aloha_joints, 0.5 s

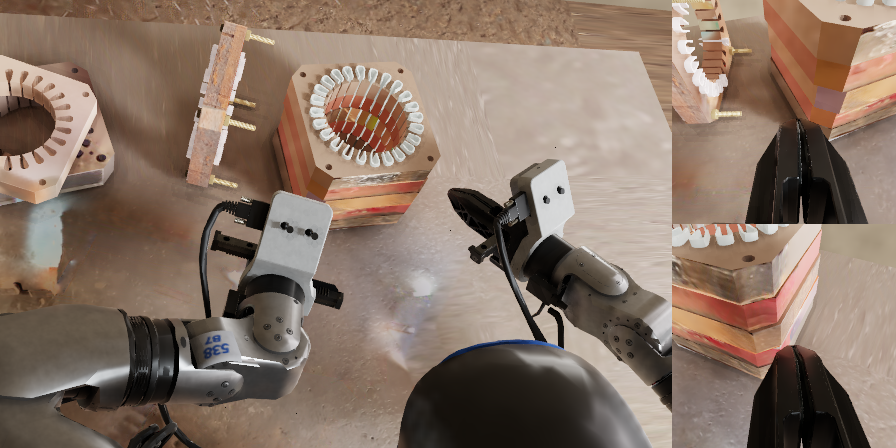R joints -33 -77 27 -17 80 14 0, 353 -152 79, 80 48 -36, 51 -86 -3, 0. L joints -92 59 -95 -36 -99 -9 68, 329 26 73, 88 -28 -39, -31 -95 0, 0. Camera 2 199 706, 44 -30 -85, -13 -96 26
[-1.601, 1.035, -1.650, -0.624, -1.725, -0.153, 1.189, 0.00, -0.578, -1.338, 0.469, -0.290, 1.395, 0.251, 0.001, 0.00]

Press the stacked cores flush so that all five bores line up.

[-1.579, 0.869, -1.529, -0.258, -1.763, -0.025, 1.001, 0.00, -0.872, -1.080, 0.612, -0.030, 1.271, 0.403, 0.016, 0.00]
